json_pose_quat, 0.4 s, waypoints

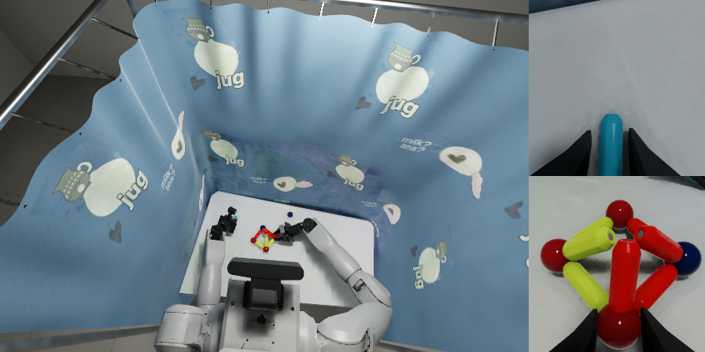R 447 -50 24, -21 81 -55, 97 25 0, 34. L 528 198 14, 64 -28 -72, -39 -92 0, 30. Camera 53 12 1400, 49 2 -87, 9 -100 2
{"right": {"position": [0.447, -0.050, 0.024], "rotation": [0.377, -0.537, -0.696, -0.291], "gripper": 0.034}, "left": {"position": [0.528, 0.198, 0.014], "rotation": [0.077, 0.907, -0.186, 0.369], "gripper": 0.030}}

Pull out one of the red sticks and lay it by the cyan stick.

{"right": {"position": [0.448, -0.052, 0.024], "rotation": [0.391, -0.531, -0.689, -0.301], "gripper": 0.027}, "left": {"position": [0.525, 0.175, 0.061], "rotation": [0.102, 0.893, -0.229, 0.373], "gripper": 0.031}}
